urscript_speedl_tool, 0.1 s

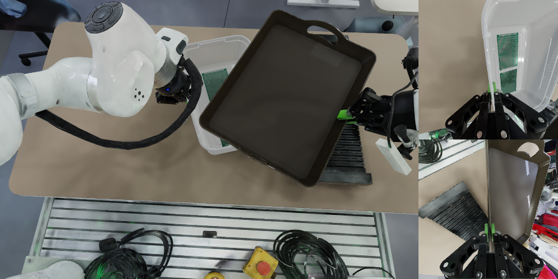R 308 545 252, -46 84 28, -72 -55 44, 7. L -48 650 349, 33 94 8, 91 -34 23, 7. Camera 741, 0 94 34, 100 0 0

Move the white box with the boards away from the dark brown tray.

speedl(in_tool([0.000, 0.000, 0.000, 0.00, 0.00, 0.00]), a=5) # right
rq_move(255) # right
speedl(in_tool([0.000, -0.018, -0.002, 0.00, 0.00, 0.00]), a=5) # left
rq_move(255) # left
